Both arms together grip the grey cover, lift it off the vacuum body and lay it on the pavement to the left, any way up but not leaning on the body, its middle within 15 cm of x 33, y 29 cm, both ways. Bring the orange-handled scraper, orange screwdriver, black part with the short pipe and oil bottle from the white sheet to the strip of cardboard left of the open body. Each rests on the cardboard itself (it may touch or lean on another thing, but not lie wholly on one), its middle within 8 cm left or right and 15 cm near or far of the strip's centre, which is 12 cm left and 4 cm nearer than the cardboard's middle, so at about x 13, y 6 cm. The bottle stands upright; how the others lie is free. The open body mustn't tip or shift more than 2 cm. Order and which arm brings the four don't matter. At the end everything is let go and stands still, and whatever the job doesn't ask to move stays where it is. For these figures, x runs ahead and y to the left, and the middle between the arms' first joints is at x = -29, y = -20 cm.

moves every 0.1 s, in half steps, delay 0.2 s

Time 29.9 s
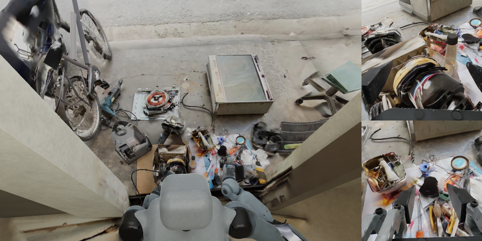C558 R576826382515555582598500482046e625773252 L495819366546535581583516446101e429793220

R534516490 L616552481489544499500
R529516492498502499500 L611558479490542502500
R516510495 L606562474491540505500
R506504496 L601568472489540508500
L588564474491538509500e503528599
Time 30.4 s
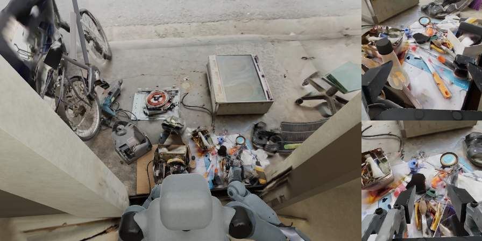C558 R586829379516556581598499481046e628766248 L525831359575540554556507417101e423803242

L577560480494534508500e505520594
L563556480496528509500
L556548481496522509500
L546536484496518507500
L534528490497514505500
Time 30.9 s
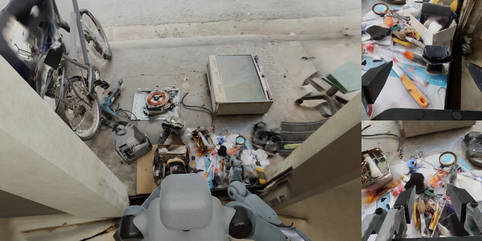C558 R586830379517556581598499481046e628766248 L545846352583549526528503404101e424809263

L525520494498510504500e502502541
L522516495498508504500e499500538
L509510500
L504502502
L504498502
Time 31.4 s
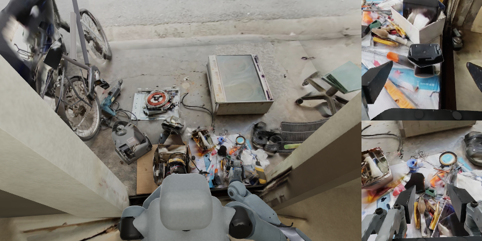C558 R586830379516556581598499481046e628766248 L552852349583553516518501402101e426810273

L502498501
L502496501
L504496502
L504496502
L502496501
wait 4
L513508506502498496500
L525518512503494495500
L531534513500492496500
L533542510499494497500
L530546506e515502523
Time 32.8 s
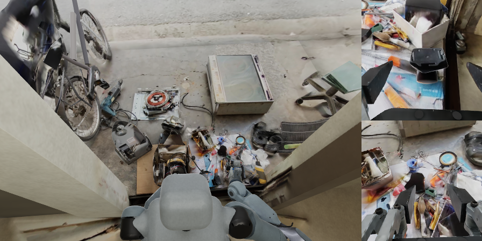C558 R586830379516556581598499481046e628766248 L556854351584550519520503402101e429811274

L529548505e509500531
L526546506
L528544507
L521534503
L512528503e498498526
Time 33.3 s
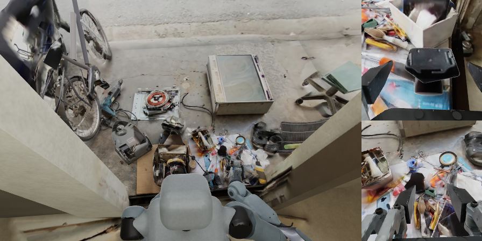C558 R586830379516556581598499481046e628766248 L564863353585549520522502402101e435812278

L505516503499498502492e491496522
L497510501501500503492
L496506500500500500484
L496506500500500500484
L495506502499500502484
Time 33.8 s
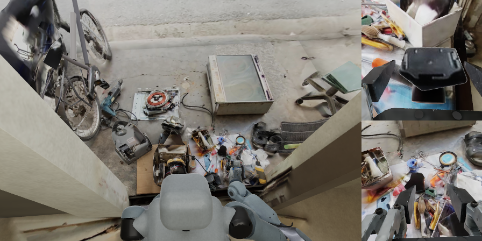C558 R586830379516556581598499481046e628766248 L567867354585549520522502402093e436812281

L495506502499500502484
L497504501500500500484
L499502497500500500484
L498502499499500502484
L500502500499500502492
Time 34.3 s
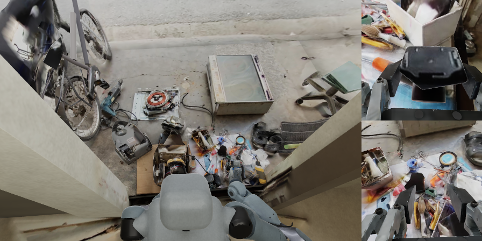C558 R586830379516556581598499481046e628766248 L567867354585549520522502402070e436812281

L500502500500500500492
L500502500500500500492
hold
hold
hold
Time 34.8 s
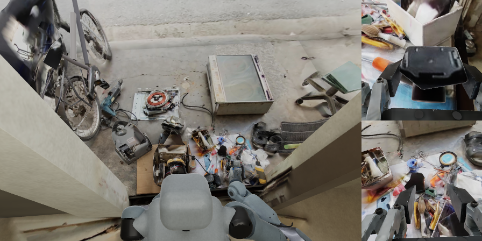C558 R586830379516556581598499481046e628766248 L567867354585550520522502402070e435812281

L498486499
L497468501
L485434504502496496490
L473404509504492493490
L441390516507486490490e430486475
L419386520508480488490e418480462
L403392521507478490490
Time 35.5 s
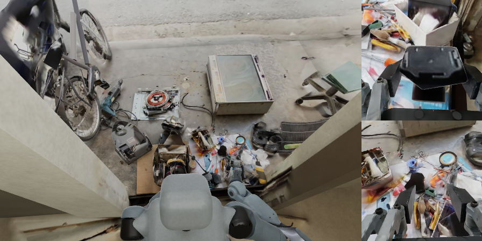C558 R586830379516556581598499481046e628766248 L561857355584550524527501404070e430811277

L405390520506476487490
L398398526508474488490
L395406524507472490490
L389414526506468492490
L387418527506468492490
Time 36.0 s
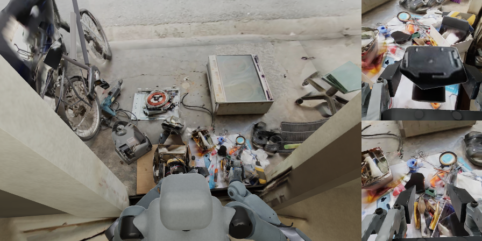C558 R586830379516556581598499481046e628766248 L534835361579542544547503412070e412804263

L381426529505466494490
L378432531507464495490
L367444539508458497490
L374450534506460496490
L375456532504458497490
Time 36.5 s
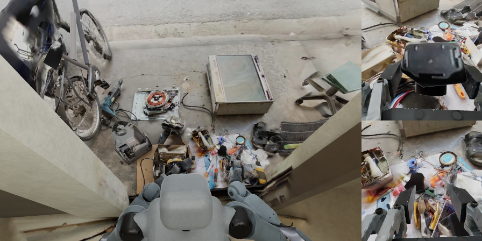C558 R586830379516556581598499481046e628766248 L503819368563537568573503432070e403795244

L371462535504456497490
L371476532504456497490
L369488531503456499490
L370508525501456498490
L370522523498456499490
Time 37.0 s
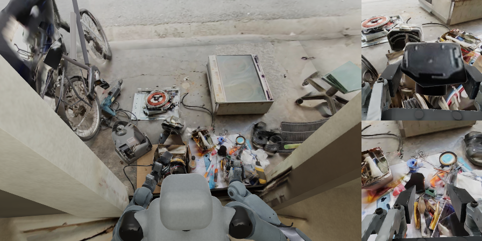C558 R586830379516556581598499481046e628766248 L469814377532536588594504465069e408790229

R485508495496500500500 L377552515494460499490
R470514488493502501500 L386566509494464499490
R440526477487504503500 L398588499492468498490
R418536471484506505500 L411600494490472497490
R395550469480508508500 L429602490490478497490
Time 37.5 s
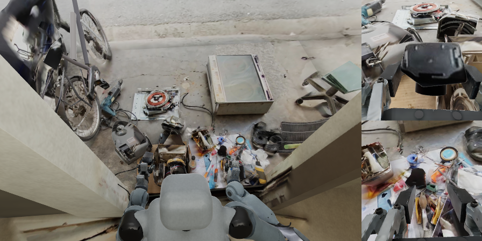C558 R583833377518560578598498479046e625770249 L438826381499540592600503500069e419792224

R387562467478510509500 L444598488492482498490
R393568472480512510500 L459590489492488498490e502508510
R407568477480514508500 L468582489494490499490e494506513
R424564483483514507500 L478564494496494500490
R433558487487512509500 L489556495
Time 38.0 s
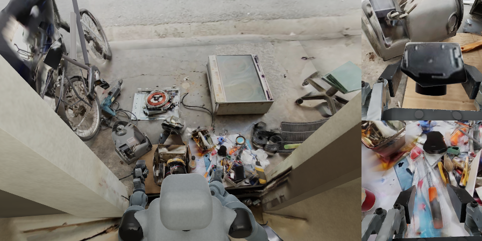C558 R558848368521575563595499470046e605794252 L423852377485548586599502516069e424795225

R449548491488510505500 L495544502
R461540492491510505500e439528506 L499544502500498500490
R472528498494508504500e457518501 L501530503
R484520497495506502500 L502516505e488502510
R491508500 L501510503e485500508
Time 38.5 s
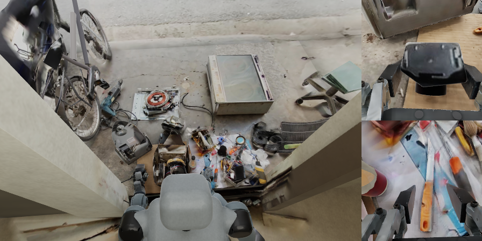C558 R544860365522582553592501460046e587805255 L420866376483550585598503518069e424797227

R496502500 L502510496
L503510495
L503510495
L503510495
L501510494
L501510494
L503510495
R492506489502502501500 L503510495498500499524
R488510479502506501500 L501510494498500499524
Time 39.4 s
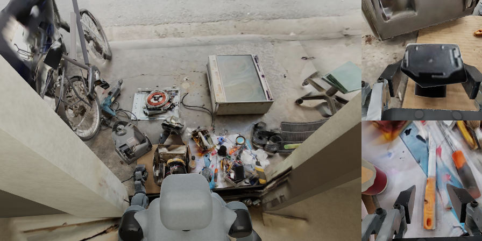C558 R543862364523583551591500459046e584806256 L420866377483549586598503518069e423797229

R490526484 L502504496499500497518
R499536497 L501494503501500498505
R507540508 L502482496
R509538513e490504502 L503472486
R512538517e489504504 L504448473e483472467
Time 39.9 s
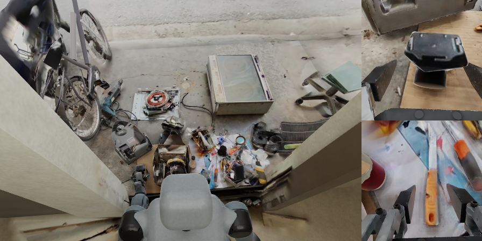C558 R541867363523583551590502456046e583806254 L421868376483550585598502518092e423797228

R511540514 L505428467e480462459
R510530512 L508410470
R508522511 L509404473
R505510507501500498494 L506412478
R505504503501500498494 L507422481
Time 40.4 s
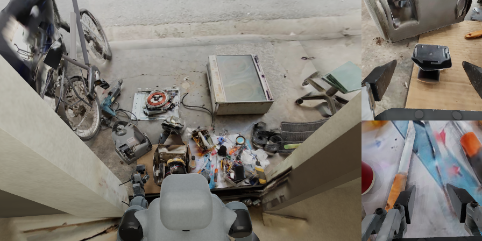C558 R543876366523583551590501456046e582807256 L422853369483551585598502518092e420790220

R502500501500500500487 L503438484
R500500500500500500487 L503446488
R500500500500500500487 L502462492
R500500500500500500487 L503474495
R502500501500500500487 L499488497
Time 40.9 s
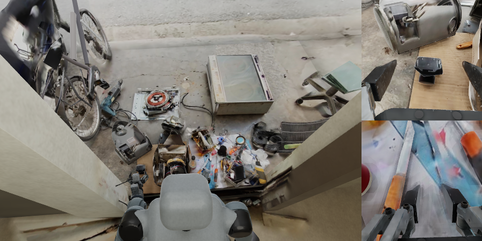C558 R543877366524583551590501456030e582807256 L423838364483550585598502518092e419783213

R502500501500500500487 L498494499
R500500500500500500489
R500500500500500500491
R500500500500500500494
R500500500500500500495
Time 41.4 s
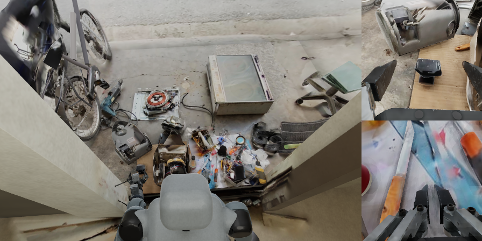C558 R544877366524583551590501456008e582807256 L423835363483550585598502518092e419782212

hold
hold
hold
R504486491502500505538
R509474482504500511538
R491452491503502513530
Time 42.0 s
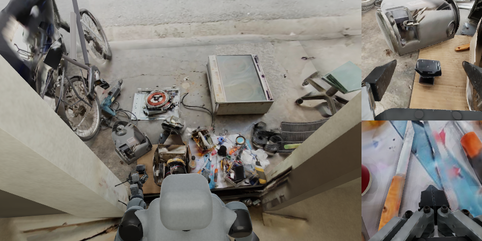C558 R543876366523583551590502456004e582807256 L423835364483550585598502518092e419782212

R469438505503502513511
R458440517501502512500
R462454519499502506500
R472466517
R480478510500502504500
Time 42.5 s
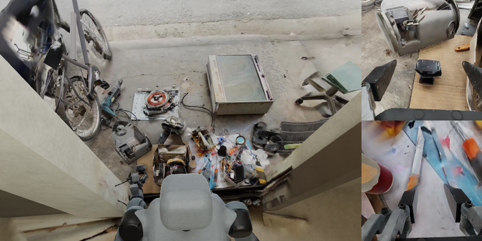C558 R539865366516584551589510455038e581807254 L423835364483550585598502518092e419782212

R489490504e505502513
R498494504e510500512
hold
hold
hold
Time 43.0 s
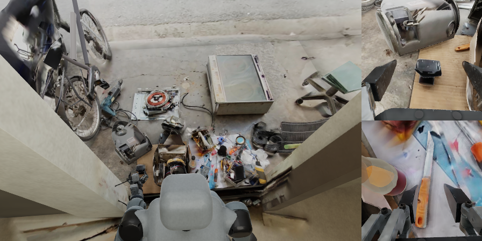C558 R535861368515585551588512454038e579808257 L423835364483550585598502518092e419782212

R496516503500498500500
R490532506
R488548510499496497500
R486554511
R488548510
R492542507
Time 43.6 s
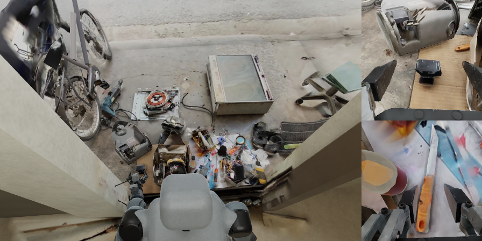C558 R533868370514584552589512456038e579808259 L423835364483550585598502518092e419782212

R496530509e510500520
R497524505e514500520
R500514504500498500494
R498508499500498500494
R503502499500500500487
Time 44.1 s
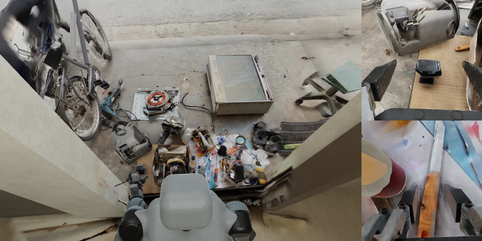C558 R531876372514584552589512456037e579809262 L423835364483550585598502518092e419782212

R500500500500500500487
R500500500500500500487
R500502500500500500487
R500502500500500500489
R500500500500500500489
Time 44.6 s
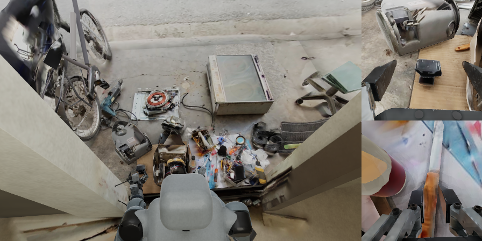C558 R531876372514585552589512456020e580809263 L423835364483550585598502518092e419782212

R500500500500500500494
R500500500500500500494
R500500500500500500494
R500500500500500500504
hold
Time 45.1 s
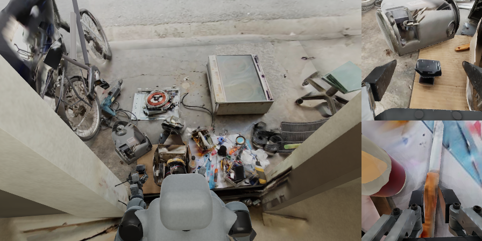C558 R531876372514585552589512456019e580809262 L423835364483550585598502518092e419782212

hold
R506486496
R510472494
R519442494503500499500
R524420492506498501500
R534394499521494502500
R541378502533492501500
R528368502538488505500e569450436
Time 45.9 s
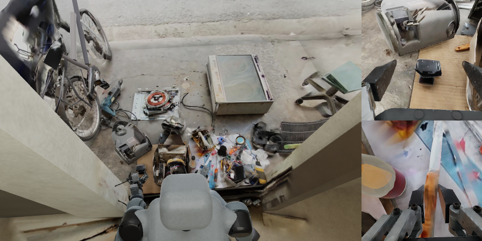C558 R536864371514582555590513458019e585806259 L423835364483550585598502518092e419782212

R512364503539484508500e567444437
R480374504534478512500
R451380505531474518500
R416404503523470520500
R392428503514468520500
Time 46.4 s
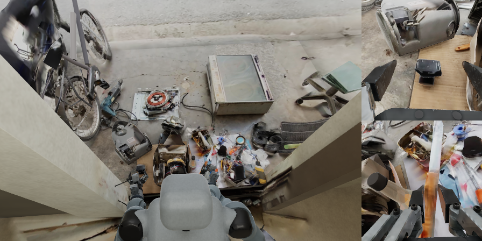C558 R538832373498561579593531479019e602795248 L423835364483550585598502518092e419782212

R376454504506468521500e472528520
R372468506501470521500e454542526
R370484505497472521500 L506494492503502495494
R370492505496472518500 L512488484503504490494
R369494505496472518500 L522476473505506480487
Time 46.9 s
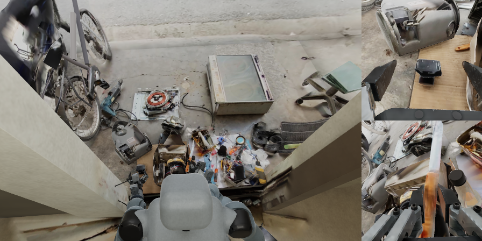C558 R508818373465551579587549507019e600797253 L424835363484550585598501518091e419781211

R369496505495472520500 L532464467508506470487
R372498506494472517500 L539456461508508466487
R375500505495474515500 L544448464509510460487
R386498506495476515500 L542450474506508461487
R396502503494478513500e474510581 L536454482505506467487
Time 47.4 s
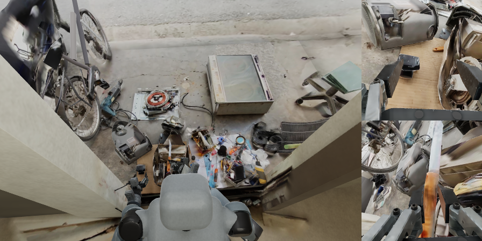C558 R474816374438546564573563526019e588806268 L432827356502547588596475511073e418770203

R412500506497482512500e486500582 L534458490503504470487
R424500505498482508500 L529464494502504472489
R441504502497486505500 L525470499503504479493
R450500502497490505500 L518478500502502483500
R464502500497494505500e507490550 L513484500502502487500
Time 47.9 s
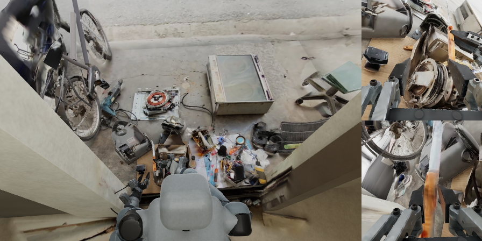C558 R451816374423540550560572535019e580809284 L442816352520540589585448505052e419762198

R473500500498496504500e518484554 L509488500502502492500
R490504502 L504494500
R496500500
hold
hold
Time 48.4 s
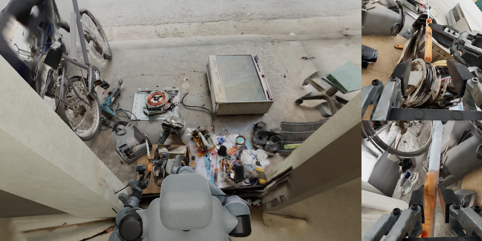C558 R444816374420538546556574537019e580808293 L444813352524538589581441503051e419763198

L504504511
L506510523
L508516533
L509520540502500501500
L510518538
L510518534
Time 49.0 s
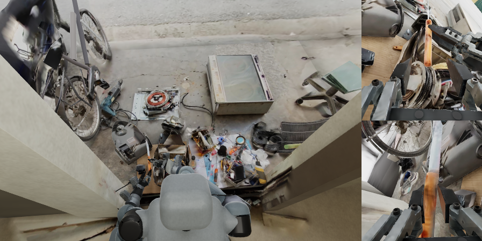C558 R444816374420539546556574536019e580807293 L446815357524537590580441503051e419768201

L507514526
L505510518
L503508508500502500460
L501504503500502500460
L500504500500500500461
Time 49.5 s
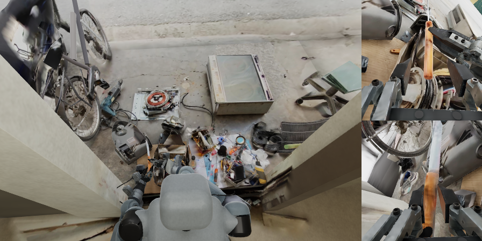C558 R444816374420539546556574536019e580807293 L448818364524536590580441502045e418776207

L499502502500500500480
L499502502500500500489
L500502500500500500489
L498502499500500500489
hold
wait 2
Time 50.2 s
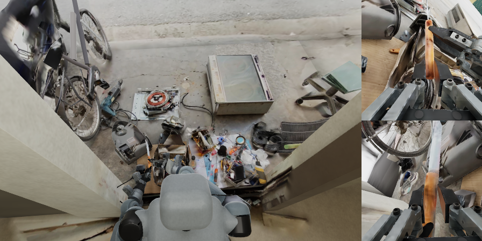C558 R444816374420539546556574536019e580807293 L448818364525536590580440502012e417777208

hold
R500500500500500500520
R500500500500500500520
R500500500500500500514
hold
hold
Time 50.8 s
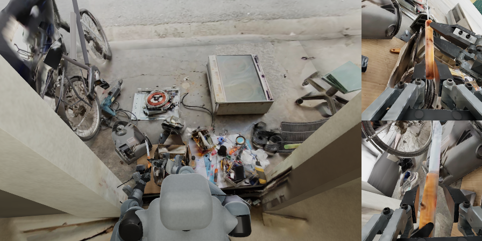C558 R444816374420539546556574536036e580807293 L448818364525537590580441502012e417777208

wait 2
R512492493
R522484486
R551474478501502498500
R574466472503504495500e572476480
R605482480509510487500e589466468 L493510492500498504490
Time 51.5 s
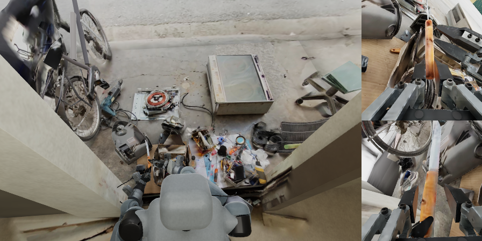C558 R448814372420539546557574536037e584806291 L448818364525537590580441502012e417776208

R621498490512514479500 L484522483500498509490
R630518495512518475500 L473550464497498516490
R630520499515518474500 L461572452494498522490
R630526499513520473500 L464602442489500526490
R629526501513520473500e559454435 L469622440488500530490
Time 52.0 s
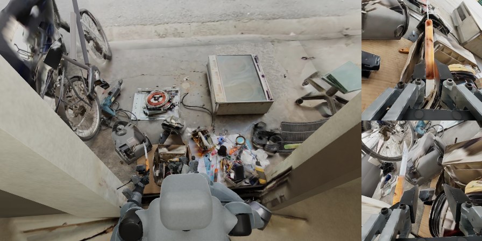C558 R477815370434547558573559535037e604797282 L443824360520539590586448503012e417773205

R627528500511520472500e550454435 L491630451485504526490
R629534501509520473500 L508628461481506524490
R628540503506520474500 L525608481482508518490
R627548504504520473500 L536594491483508512490e514544527
R623556504500520473500e521468461 L530576499489508508490e514542525
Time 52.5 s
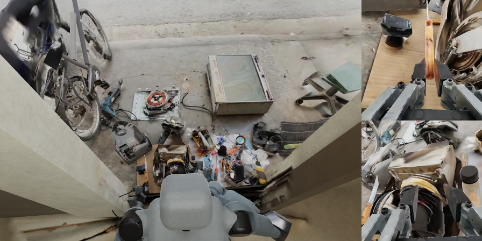C558 R511823371459554574590535525037e619785269 L439853349512553584596471505012e418773205

R623566507495522473500e510480465 L524566501491504505490
R619574507492522476500 L513558500494502504490
R614578509489522477500 L509552500
R598580510485520481500 L503542499
R584578510483518485500 L504530497
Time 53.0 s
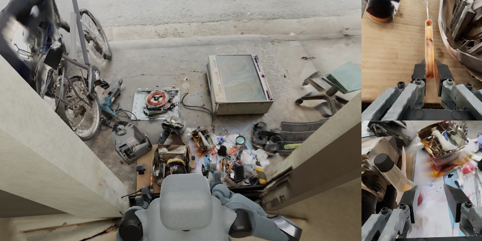C558 R541838373486562577599513507037e625777262 L445869348512560579597478502012e420781210

R567566513484516488500e477530497 L504514500
R556560512485516490500e471536499 L504506500
R541550511487514496500 L504502500
R533540510488510497500 L503504499
R524528510491506496500 L503504499
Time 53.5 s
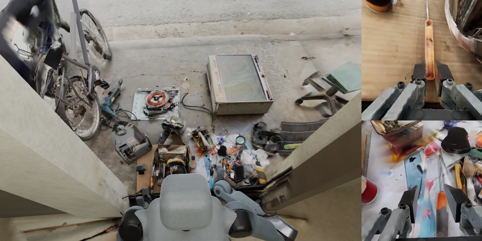C558 R559856374504574567600502492037e621782262 L445874348512560579598478502012e420783212

R519522507493506496500
R509512504
R503504504
hold
hold
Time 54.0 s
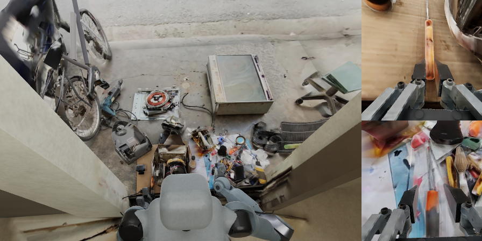C558 R563862376509578562599499487037e619785264 L445874348512560579597478502012e421783212

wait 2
R503510508 L500500500500500500521
R505520513500502500500 L500500500500500500521
R506532519497504501500 L500500500500500500517
R505538522497504501500 L500500500500500500505
R506536521 L499488493
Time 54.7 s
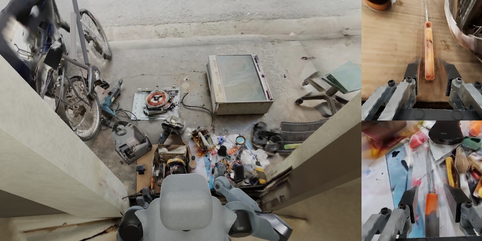C558 R564865378510578562599499486037e617787265 L445874348512560579597478502029e421783212

R505534516498502499500 L498476486
R505530516 L490454475
R503528517 L480438468
R503524513 L473436469
R501518507 L470440474
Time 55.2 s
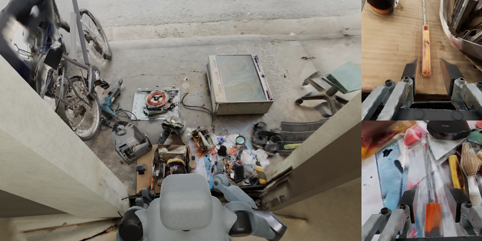C558 R565873382511579560599499484037e613791268 L444868344512560579597477502031e420778208

R500508504500500500463 L475452479
R499502502500500500463 L479460483
R499500502502500501475 L486472488
R500500500502500501482 L490480493
R498502499500500500482 L495490496
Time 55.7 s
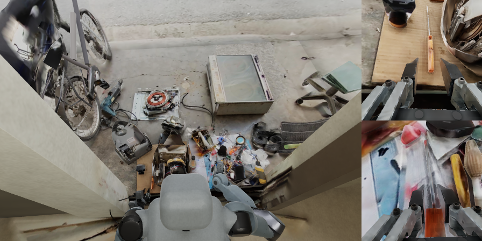C558 R565876384511579560599499484019e612792269 L438856339512560579597478502031e416767202

R499502497500500500482 L499496497
hold
hold
hold
hold
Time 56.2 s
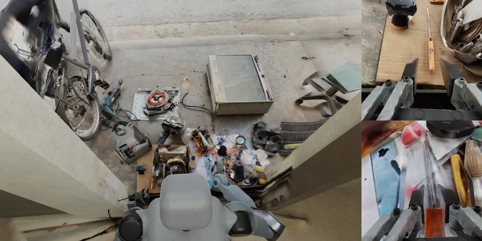C558 R565876384511579561599499483019e612792269 L438855338512560579597478502031e416764201

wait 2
R499484497
R500470496
R494434495504500500490
R487410491508500502490
R460390487519502511490
R444378483528502516490
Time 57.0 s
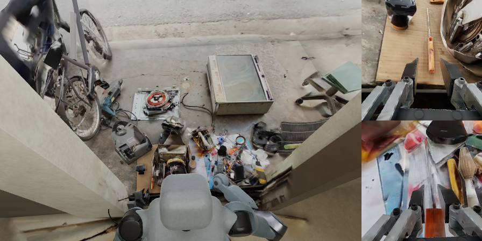C558 R565868382511578562599499483019e614790267 L438854338512560579597478502031e415764201

R426382479529498519490
R418386480528498520490
R404398482524494523490e477512460
R393408481521492526490e467522464
R389420486516490526490
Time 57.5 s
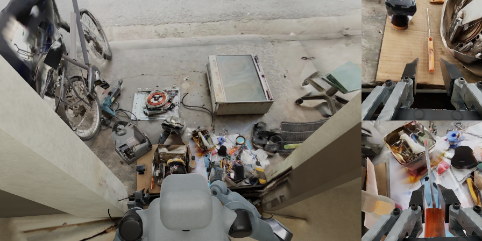C558 R548840378500563578597517486019e616787259 L438854338512560579597478502031e415764201

R381428488513486524490
R374440494510482525490
R370448497507480526490
R369464498504478524490e441544511
R366474501502476523490e435546515
